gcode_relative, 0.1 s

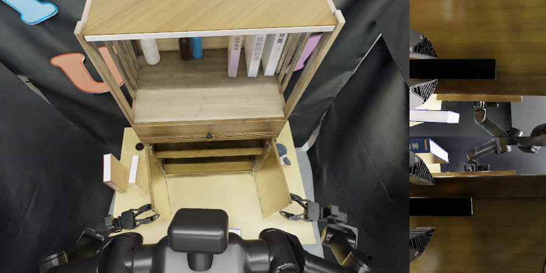R 207 -366 320, 28 96 1, 96 -28 0, 62. L 202 221 289, 27 -96 1, -96 -27 0, 30. Camera 24 -26 1427, 44 0 -90, -3 -100 -2

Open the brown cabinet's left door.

T1 G91 G1 X-0.4 Y0.4 Z-0.4 A0.0 B0.0 C0.0 S62.3
T2 G91 G1 X0.3 Y5.6 Z-0.1 A-0.1 B0.1 C-0.8 S22.7
